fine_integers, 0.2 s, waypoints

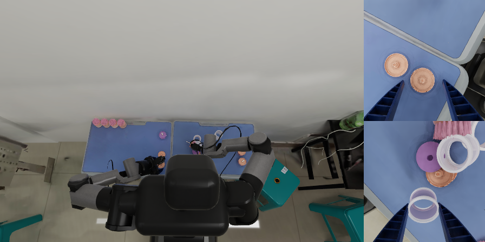R 255 -156 60, 0 0 -100, 85 -53 0, 48. L 215 152 50, 24 -44 -87, -88 -47 0, 65. Camera 19 -4 1364, 36 0 -93, -1 -100 -1
25503,-15627,6034,-27418,-15279,13,4780,21450,15206,4954,24062,-14417,6420,6527

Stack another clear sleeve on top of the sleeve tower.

25606,-15478,8250,-27424,-15300,-119,320,21447,15183,4962,24050,-14418,6426,6538
